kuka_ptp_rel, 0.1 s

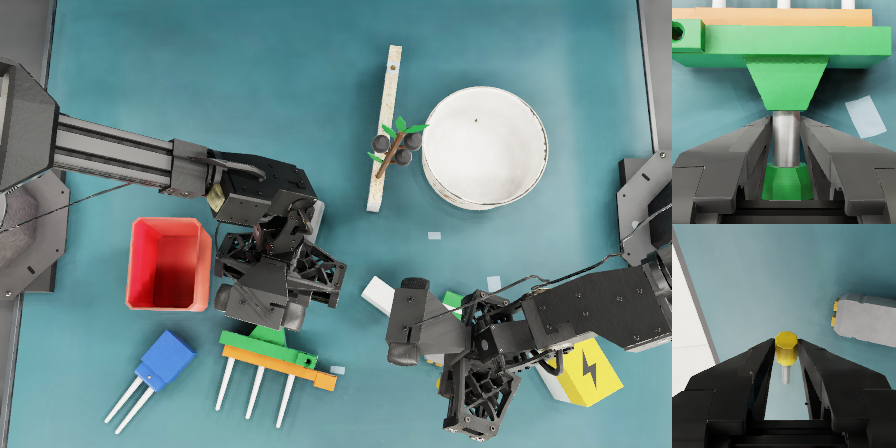R joints 26 4 34 19 30 27, -199 -122 73, -29 28 -92, 90 -24 -36, 13. L joints 0 26 15 146 -64 -56, -110 84 22, -52 15 -84, 26 97 1, 15. Camera -158 7 791, 20 0 -98, 1 -100 0

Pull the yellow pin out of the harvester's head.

R: PTP_REL {A1 0.78, A2 1.70, A3 -2.27, A4 -0.72, A5 4.17, A6 2.56}
R: GRIP(0.1)
L: GRIP(5.1)
